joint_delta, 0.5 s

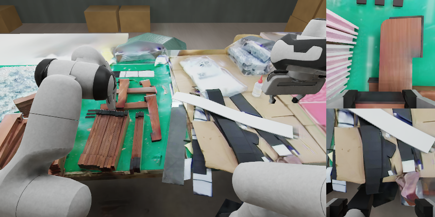R joints -9 -35 -16 -147 -10 111 25, 320 -470 366, -3 2 -100, 1 -100 -2, 78. L joints -13 49 13 -88 -24 133 -38, 696 260 59, -2 -12 -99, 100 8 -3, 52. Camera -218 24 800, 76 -5 -65, -6 -100 1

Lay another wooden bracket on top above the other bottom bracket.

L505506496505475506519490
